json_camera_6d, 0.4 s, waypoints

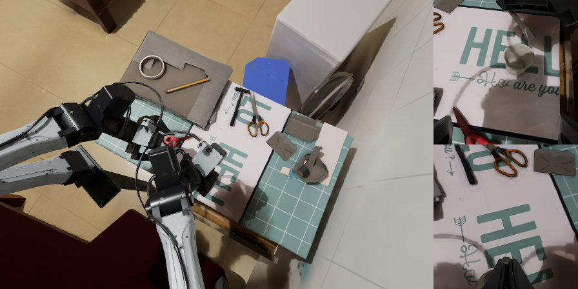R -12 52 682, 49 -29 82, 75 63 -22, 6. L -146 5 691, 75 37 55, -30 93 -22, 78. Camera 815, 0 -22 -97
{"right": {"position": [-0.012, 0.052, 0.682], "rotation": [0.453, -0.722, -0.522, 0.747, 0.627, -0.219], "gripper": 0.006}, "left": {"position": [-0.146, 0.005, 0.691], "rotation": [0.592, 0.002, -0.806, -0.302, 0.928, -0.220], "gripper": 0.078}}

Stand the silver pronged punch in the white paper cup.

{"right": {"position": [-0.010, 0.045, 0.683], "rotation": [0.465, -0.625, -0.627, 0.699, 0.694, -0.174], "gripper": 0.000}, "left": {"position": [-0.145, 0.005, 0.691], "rotation": [0.595, 0.006, -0.804, -0.302, 0.929, -0.216], "gripper": 0.079}}
